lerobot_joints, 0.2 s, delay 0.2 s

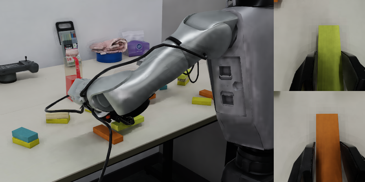R joints -68 -22 47 49 14 8 66, 338 9 29, -3 71 -71, 100 3 -1, 28. L joints -22 62 -25 12 -23 -9 -71, 231 154 27, 2 -77 -63, -100 -3 1, 28. Camera -393 630 386, 73 -60 -34, -63 -77 0
{"right_j1.pos": -67.9, "right_j2.pos": -22.2, "right_j3.pos": 47.2, "right_j4.pos": 49.4, "right_j5.pos": 14.0, "right_j6.pos": 8.1, "right_j7.pos": 65.8, "right_grip.pos": 34, "left_j1.pos": -22.0, "left_j2.pos": 61.6, "left_j3.pos": -24.9, "left_j4.pos": 11.7, "left_j5.pos": -23.4, "left_j6.pos": -8.8, "left_j7.pos": -70.8, "left_grip.pos": 34}

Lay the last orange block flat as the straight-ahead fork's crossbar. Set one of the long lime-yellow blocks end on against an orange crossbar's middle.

{"right_j1.pos": -67.4, "right_j2.pos": -20.8, "right_j3.pos": 47.6, "right_j4.pos": 53.4, "right_j5.pos": 13.2, "right_j6.pos": 5.2, "right_j7.pos": 65.4, "right_grip.pos": 0, "left_j1.pos": -22.6, "left_j2.pos": 59.9, "left_j3.pos": -26.8, "left_j4.pos": 16.3, "left_j5.pos": -22.6, "left_j6.pos": -12.5, "left_j7.pos": -71.0, "left_grip.pos": 0}
